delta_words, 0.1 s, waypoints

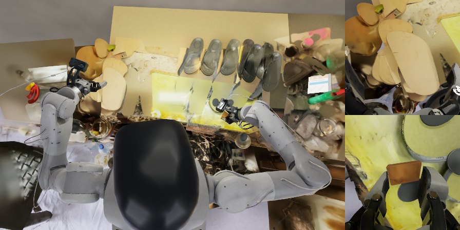R 302 1114 343, -35 91 23, 56 0 83, 43. L -358 873 455, 26 57 78, 94 4 -34, 126. Camera 1132, 0 95 30, 100 0 0

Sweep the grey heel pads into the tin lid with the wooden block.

R right 45 up 1 near 14 cw 21 close 15
